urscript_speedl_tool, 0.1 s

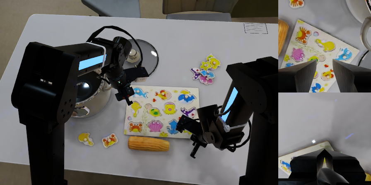R 173 827 241, -10 95 29, -55 19 -82, 0. L -91 706 357, 12 99 -3, -38 8 92, 28. Camera 850, -5 89 46, 100 6 0

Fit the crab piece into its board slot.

speedl(in_tool([0.000, 0.000, 0.000, 0.00, 0.00, 0.00]), a=5) # right
rq_move(255) # right
speedl(in_tool([0.128, -0.090, -0.171, 0.23, -0.07, -1.91]), a=5) # left
rq_move(167) # left
